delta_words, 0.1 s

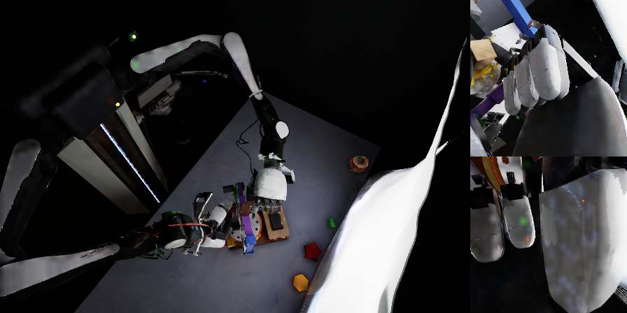R -16 777 253, 59 18 78, -6 -96 27, 18, tips 12 92 76, 10 48 81, 20 75 15, 38 74 5, 55 71 -2. L 49 777 262, -64 72 -28, 11 -27 -96, 15, tips 23 -91 74, 22 -48 74, 18 -72 14, 37 -71 2, 52 -70 -7. Camera 951, 0 87 49, 100 0 0

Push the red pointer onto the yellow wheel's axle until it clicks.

R right 0 tipaway 0 open 18t500502501i500497501 L left 1 near 1 tipleft 1 close 15t500500500l500500500
